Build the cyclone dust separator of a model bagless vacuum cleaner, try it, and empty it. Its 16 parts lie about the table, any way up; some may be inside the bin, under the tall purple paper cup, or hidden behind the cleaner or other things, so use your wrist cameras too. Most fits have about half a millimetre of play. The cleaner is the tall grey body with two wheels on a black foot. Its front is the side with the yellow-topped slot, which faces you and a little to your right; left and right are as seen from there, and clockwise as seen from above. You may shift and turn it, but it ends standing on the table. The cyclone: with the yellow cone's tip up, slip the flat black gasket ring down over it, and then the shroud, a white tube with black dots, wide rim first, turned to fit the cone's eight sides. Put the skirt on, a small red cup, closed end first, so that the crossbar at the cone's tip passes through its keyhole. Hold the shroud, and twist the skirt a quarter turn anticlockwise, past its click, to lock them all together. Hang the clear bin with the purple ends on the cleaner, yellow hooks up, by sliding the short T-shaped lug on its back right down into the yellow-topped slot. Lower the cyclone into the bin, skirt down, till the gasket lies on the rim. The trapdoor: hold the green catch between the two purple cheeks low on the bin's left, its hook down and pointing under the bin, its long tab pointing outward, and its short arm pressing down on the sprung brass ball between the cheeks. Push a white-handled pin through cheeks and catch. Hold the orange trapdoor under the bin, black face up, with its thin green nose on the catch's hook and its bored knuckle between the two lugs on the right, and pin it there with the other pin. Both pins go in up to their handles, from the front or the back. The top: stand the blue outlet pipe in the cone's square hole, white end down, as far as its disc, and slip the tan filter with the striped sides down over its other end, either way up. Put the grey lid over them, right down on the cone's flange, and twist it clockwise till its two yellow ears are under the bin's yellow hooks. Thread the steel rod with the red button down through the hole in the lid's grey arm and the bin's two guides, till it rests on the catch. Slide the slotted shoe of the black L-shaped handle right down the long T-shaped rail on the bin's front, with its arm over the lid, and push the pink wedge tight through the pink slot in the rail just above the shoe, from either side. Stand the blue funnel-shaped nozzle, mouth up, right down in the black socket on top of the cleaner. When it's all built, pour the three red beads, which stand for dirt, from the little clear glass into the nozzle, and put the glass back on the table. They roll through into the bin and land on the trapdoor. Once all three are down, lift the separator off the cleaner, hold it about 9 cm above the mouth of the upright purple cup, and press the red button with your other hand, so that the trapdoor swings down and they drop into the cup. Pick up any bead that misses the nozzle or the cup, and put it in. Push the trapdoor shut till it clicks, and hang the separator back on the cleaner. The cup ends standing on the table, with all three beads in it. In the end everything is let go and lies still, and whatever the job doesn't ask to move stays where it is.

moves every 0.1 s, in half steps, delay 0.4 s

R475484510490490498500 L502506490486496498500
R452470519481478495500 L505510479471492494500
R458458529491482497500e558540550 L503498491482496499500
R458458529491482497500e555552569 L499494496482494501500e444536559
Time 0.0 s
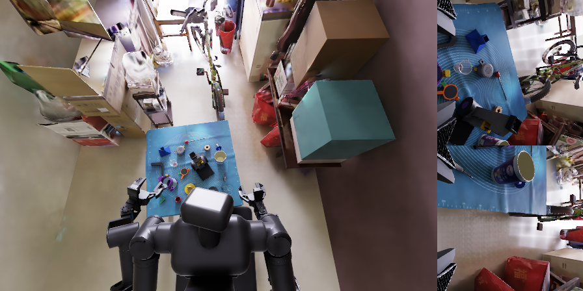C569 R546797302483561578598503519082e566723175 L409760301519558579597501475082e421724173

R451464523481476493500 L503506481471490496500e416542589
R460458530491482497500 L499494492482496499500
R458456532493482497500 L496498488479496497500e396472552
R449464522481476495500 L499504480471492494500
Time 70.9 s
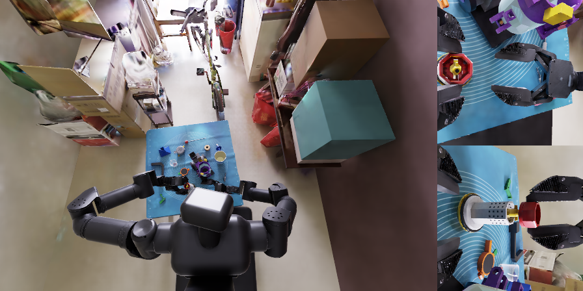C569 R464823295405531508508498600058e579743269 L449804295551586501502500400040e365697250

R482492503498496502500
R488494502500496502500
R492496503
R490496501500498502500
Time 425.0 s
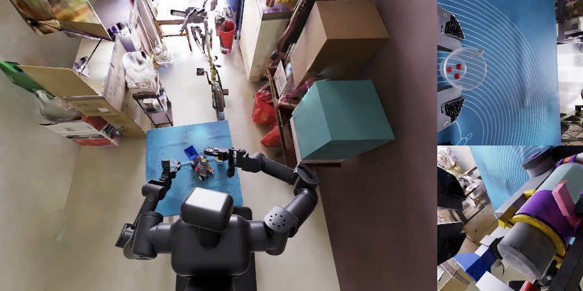C569 R479774348420549536439434455016e599716282 L416824341497571570600501503043e398744221

R516558512498502502500 L470448502500534516490
R511534508 L478450501500534516490
R507514503 L482450503500536516490
L487448506500536514490
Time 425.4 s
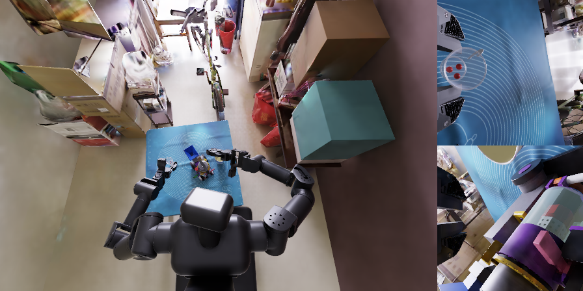C569 R482786351419546535442431457016e597720281 L411816341505571570599507486043e388737222

L491446507500534514490e462448518
L499446508502534516490e468452519
L503448508502534516490
L507450509500536514490
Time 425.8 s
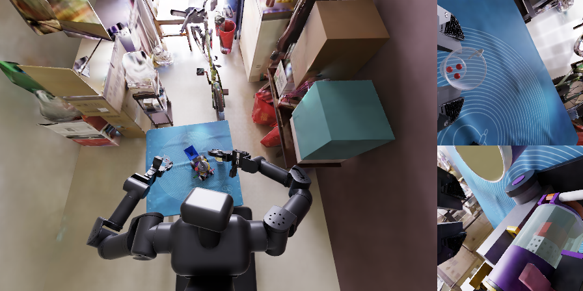C569 R484792352419546535442430458016e595722281 L408806342516572568591517461043e377725225

L510448511500536514490
L516448512502534516490
L520450511502534516490
L524450511502536514490
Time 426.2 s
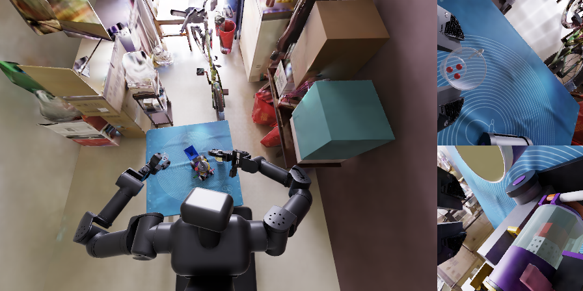C569 R484792352419546536442430458016e595722281 L409796343525574562576525440043e370714229

L524448513502536514490
L526450512502534514490
L528448514502534514490
L529450516502536514490
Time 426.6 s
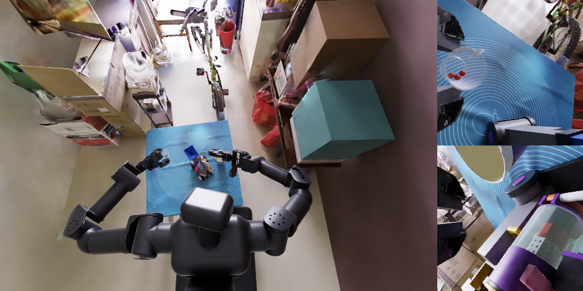C569 R484792352419546536442430458016e595722281 L412786344533577555555532423043e366705235

L531448518504534514490
L531452516502534512490
L535454515502534512490
L535456519504534514490
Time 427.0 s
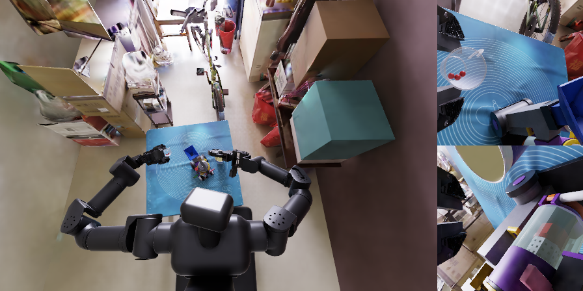C569 R484792352419546536442430458016e595722281 L418777345538581545529536411043e365702240

L539458516504534514490
L539462516502534512490
L541464516502534512490
L543468516504534512490
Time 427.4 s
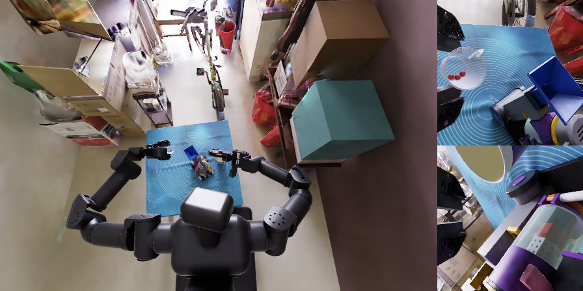C569 R484792352419546536442430458016e595722281 L425768347540584535502538407043e367706246

L544470514504534512490
L546476513502534514490
L548480513502534514490
L548486511502532512490
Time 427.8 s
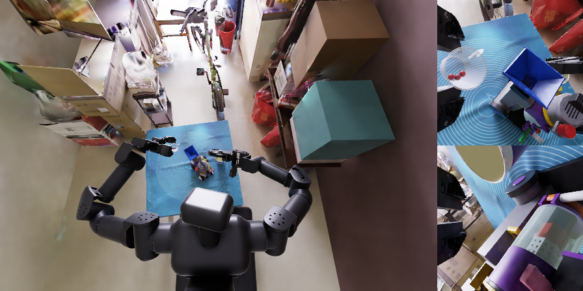C569 R484792352419546536442430458016e595722281 L433762349540588525475537410043e371710255

L542490510501528510490
L534492509501522508490
L527496506501516506490
L521498505501514504490
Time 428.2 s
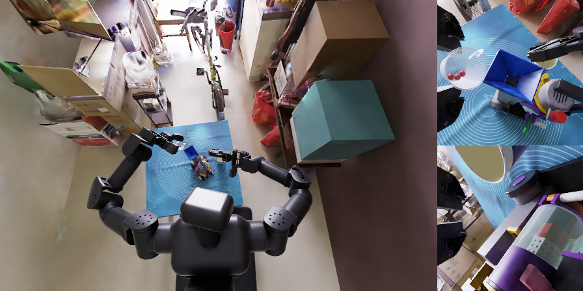C569 R484792352419546536442430458016e595722281 L442758350536592516450534420043e378713266

L517500504501512504490
L513500504501508504490e502484516
L512500502500506502490e500480514
L508498501500506502490
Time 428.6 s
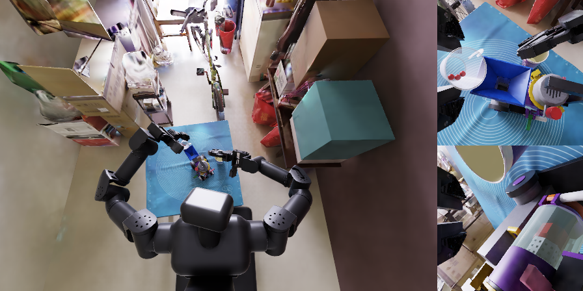C569 R484792352419546536442430458016e595722281 L449757352533594511437531429043e383714274

L506500501500506502490
L510500502500506502490
L509500503
L504500501e497486507
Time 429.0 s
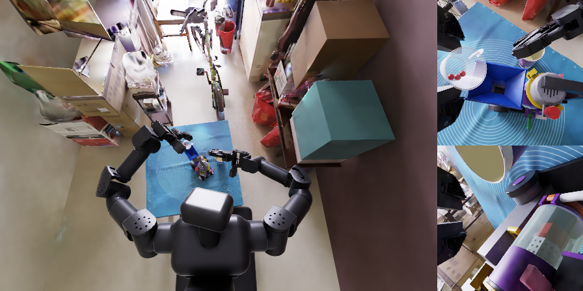C569 R484792352419546536442430458016e595722281 L452757352532594509432530433043e384712277

Le495486505
L496498501
hold
hold
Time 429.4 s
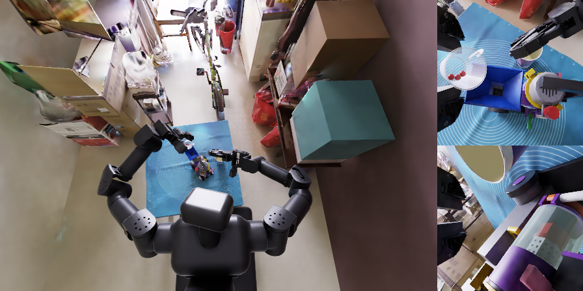C569 R484792352419546536442430458016e595722281 L454757352531595508429529436043e385712278

L498496502513500506490
L499494504528502512490
L498498500534502513490
L498500498534500513490
L498500498532500513490
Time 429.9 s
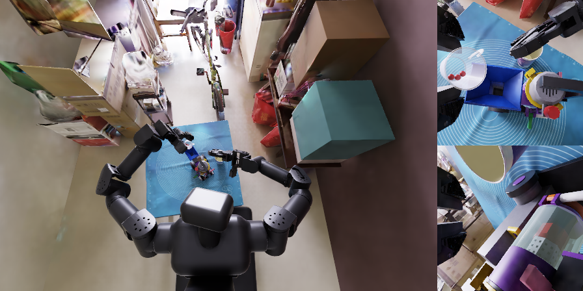C569 R484792352419546536442430458016e595722281 L454757352530595510429529436043e384710278

L501500496530502514490
L501502496530502514490
L501502494530500512490
L501504494526500510490
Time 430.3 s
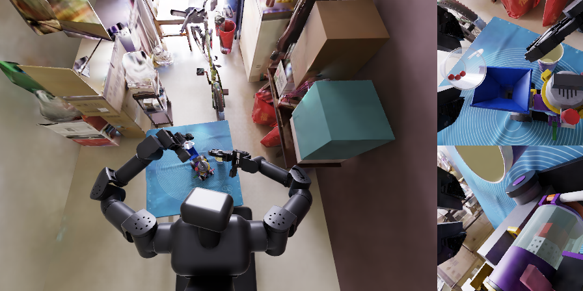C569 R484792352419546536442430458016e595722281 L453756354521592533426537445043e380710273

L501504494524500511490
L501504494522500509490
L503506491520502509490
L503504493517500508490
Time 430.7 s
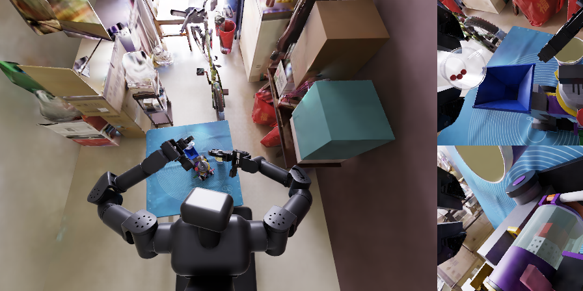C569 R484792352419546536442430458016e595722281 L453755354513583553422542454043e377711268

L503502493517500508490
L503500493517500506490
L503500491515502506490
L501500494513500506490
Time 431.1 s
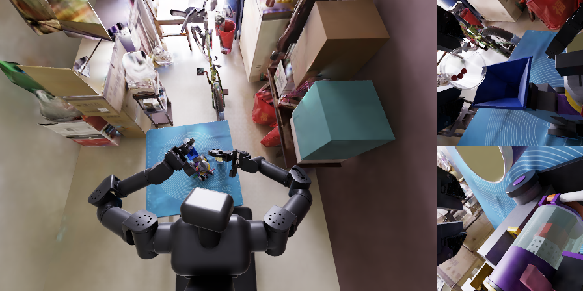C569 R484792352419546536442430458016e595722281 L453755354508574566419543461043e377714264

L501498496513500506490
L503498493513500506490
L503498493515500506490
L505498493517500506490
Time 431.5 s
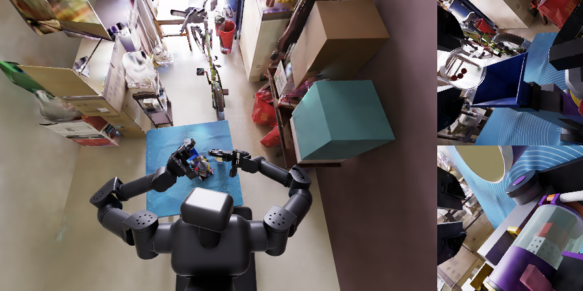C569 R484792352419546536442430458016e595722281 L453754353504566575417544467043e377716262

L505498491517502508490
L507498491519502507490
L505498491521500507490e511528478
L505502491519500507490e511530478
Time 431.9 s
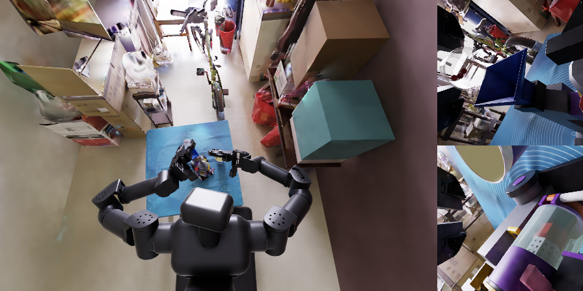C569 R484792352419546536442430458016e595722281 L453752353501557582415543471043e377718260

L503502491520500509490
L501500496511500504490
L501506496
hold
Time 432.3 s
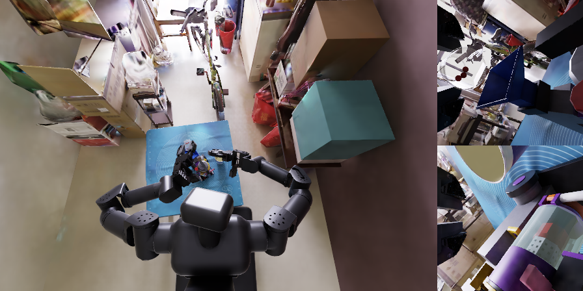C569 R484792352419546536442430458016e595722281 L454751351499543590412542479043e379722257

hold
hold
hold
hold
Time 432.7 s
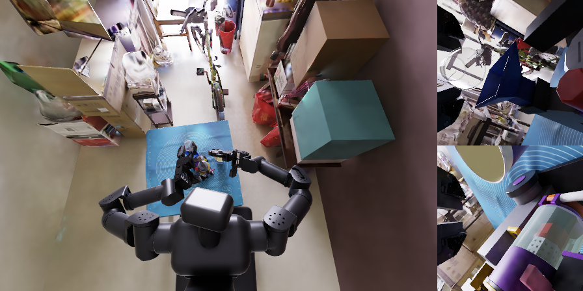C569 R484792352419546536442430458016e595722281 L454751350498537593411541481043e379724255

hold
hold
hold
L500504502489500496490
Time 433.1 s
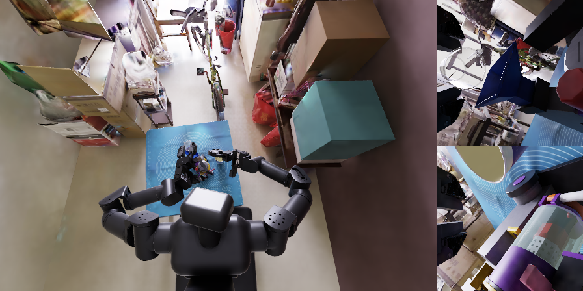C569 R484792352419546536442430458016e595722281 L454751350498537593411541481043e379724255

L499506504479500493490
L497500509476500491490
L498498510476500491490
L496498511476500491490
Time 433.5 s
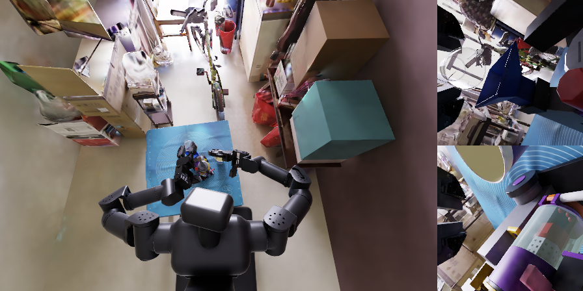C569 R484792352419546536442430458016e595722281 L454752350498539592411542480043e379724256

L495498509478498491490
L495500509478498491490
L497502509476500491490
L494498511476500491490
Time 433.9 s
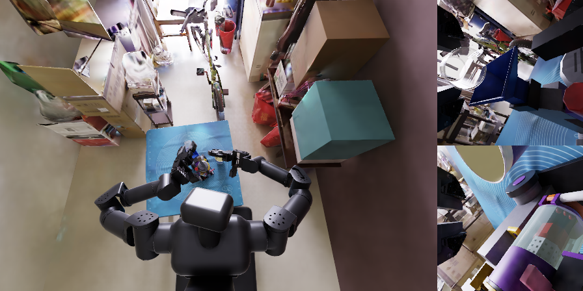C569 R484792352419546536442430458016e595722281 L454754351502556583414543473043e378720259

L494496511476500491490
L493494509476500491490
L495492509476498491490
L497492509476498491490e509498519
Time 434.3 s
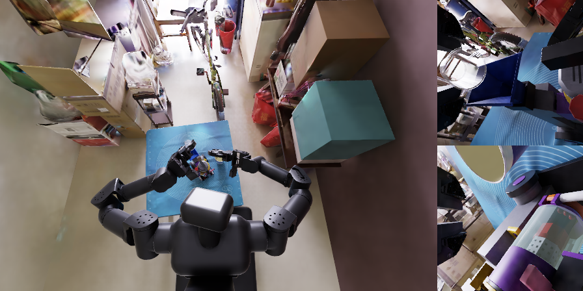C569 R484792352419546536442430458016e595722281 L454755352506570571417544465043e377717262

L501494506476500489490
L499494506476500489490
L497492507476500491490
L498488510478500485490
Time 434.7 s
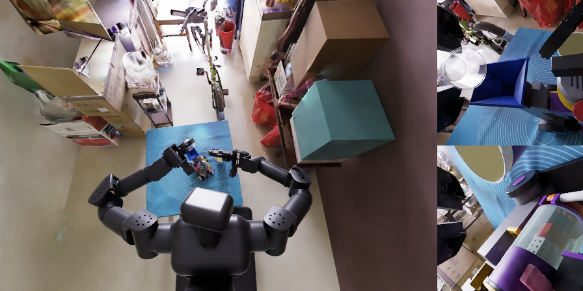C569 R484792352419546536442430458016e595722281 L453755352511581557421542456043e377714266

L498486512481500481490
L494482515486498474490
L492480513487498466490
L483488511487494466490
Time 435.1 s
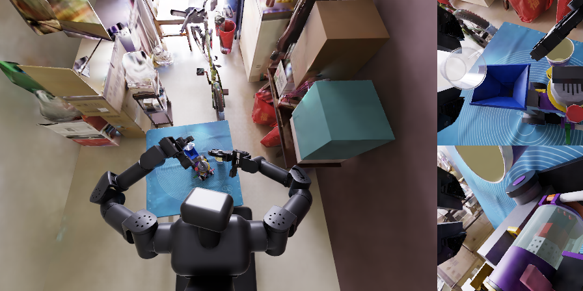C569 R484792352419546536442430458016e595722281 L453755352518589541424539449043e379713269

L481496509489492465490
L482504505489490465490
L478508503487488468490
L480514499487488468490e494516473
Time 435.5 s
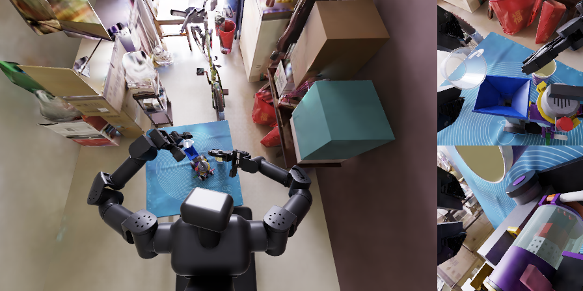C569 R484792352419546536442430458016e595722281 L453751355537587531434549443043e377711268

L477520497489488467490e496518470
L477526495487484468490
L475530494487482470490
L477532493488484472490
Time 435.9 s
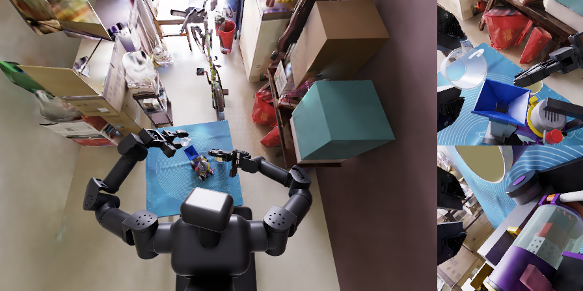C569 R484792352419546536442430458016e595722281 L450751356557578528452558435043e374711263

L478532491488484475490
L483524492493486481490
L487522492494490487490
L489518496495492491490
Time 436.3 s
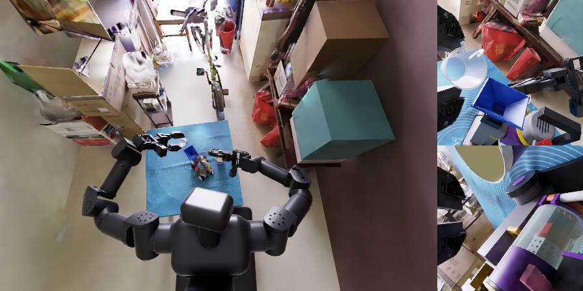C569 R484792352419546536442430458016e595722281 L446755355570565529474562426042e373713257

L491514497497494492490
L493510497497496492490
L493510497497496494490
L493510497497494494490
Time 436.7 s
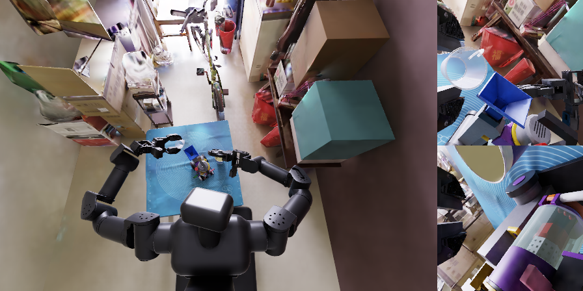C569 R484792352419546536442430458016e595722281 L443760354575557533489560421042e372714252

L495510497497494494490
L495508497497496494490
L498504498
hold
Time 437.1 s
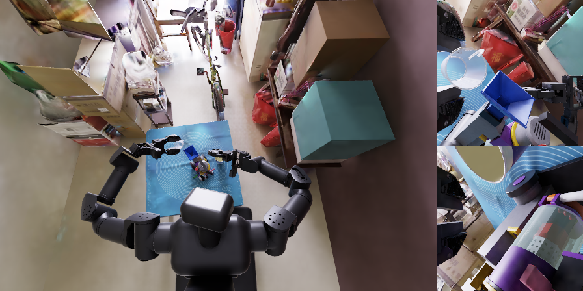C569 R484792352419546536442430458016e595722281 L442762354577554535496559419042e372715251

hold
hold
L489518496496490488490
L478536491491478477490
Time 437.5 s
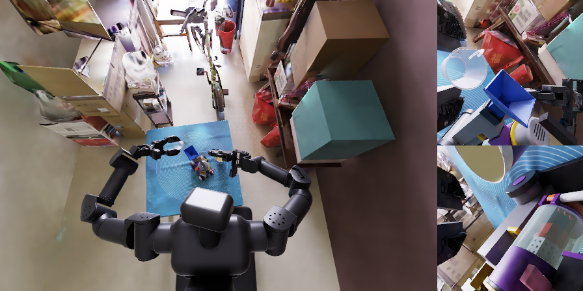C569 R484792352419546536442430458016e595722281 L441763353577552536499558418042e372715250

L473554484484474476490
L473552484487474478490
L473552484487472480490
L473556482485472480490
L475556481485472482490
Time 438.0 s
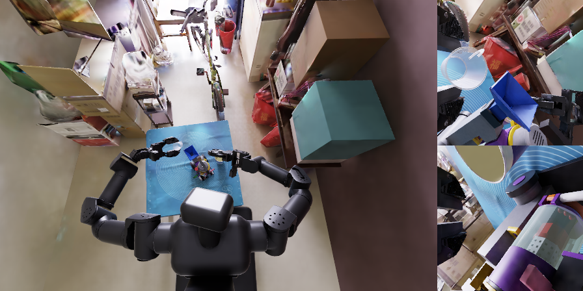C569 R484792352419546536442430458016e595722281 L439767353579545542514554417042e372716247

L475554483485470482490
L479554481483470482490
L479556481484470484490e511520464
L481554483484468486490e513520464
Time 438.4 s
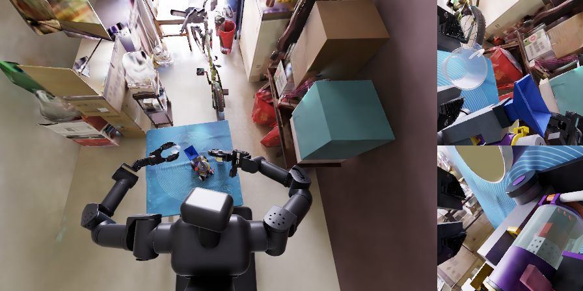C569 R484792352419546536442430458016e595722281 L433776351575537555539542418042e372718240

L481552483484466486490
L483552482484468488490
L483554482484470490490
L485550484482468490490
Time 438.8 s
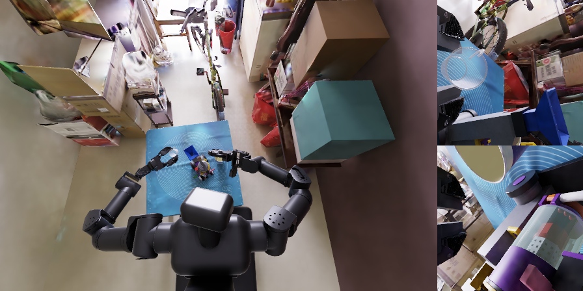C569 R484792352419546536442430458016e595722281 L428787348565535567561528426042e373721234

L486550486482468490490
L490548485483468492490
L490548487481468495490
L494544489481470495490
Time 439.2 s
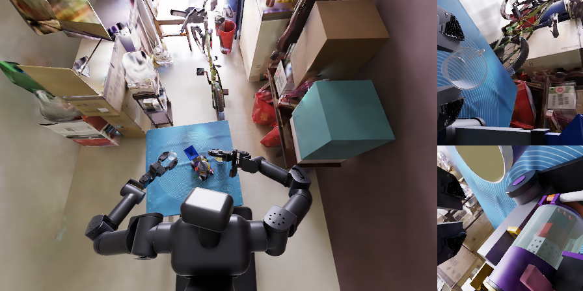C569 R484792352419546536442430458016e595722281 L423797346550538578580515441042e375723228

L493542491483468496490e522526485
L495542491481468497490e526530486
L497540492481470497490
L497532496484472498490
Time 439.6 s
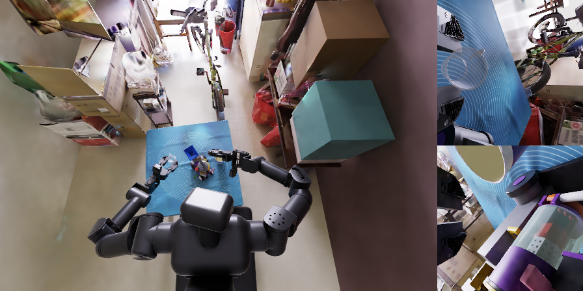C569 R484792352419546536442430458016e595722281 L419807344532547582592505461042e377726225

L500528500484474500490
L502520502486480500490
L505516503490484499490
L503514504492486499490
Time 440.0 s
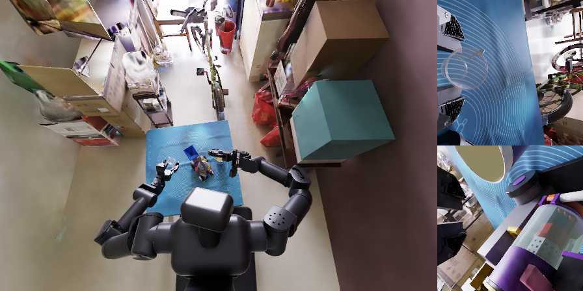C569 R484792352419546536442430458016e595722281 L417817341513558580599500484042e382731223

L502512502492488499490
L500514502492490501490
L502516502492490501490
L504518501496494501490
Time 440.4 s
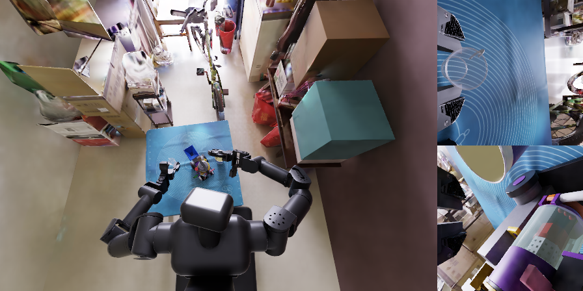C569 R484792352419546536442430458016e595722281 L416822341501566575600500499042e386736225

L506518501
L502516502
L502510502
L502510502
